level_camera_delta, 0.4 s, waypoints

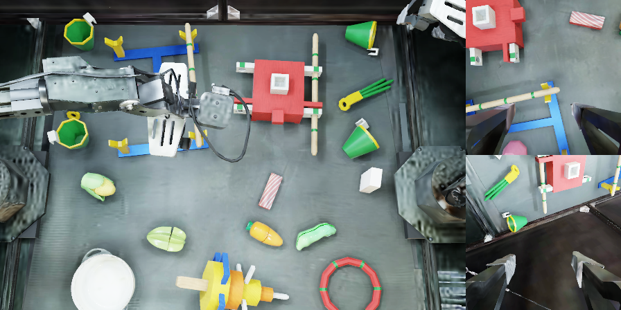R 295 583 365, -28 85 46, -92 -37 13, 61. L -75 729 257, 30 95 11, -12 15 -98, 61. Camera 908, 0 97 26, 100 0 0

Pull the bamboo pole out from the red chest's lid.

R499498501500500500500 L504490498498503498500
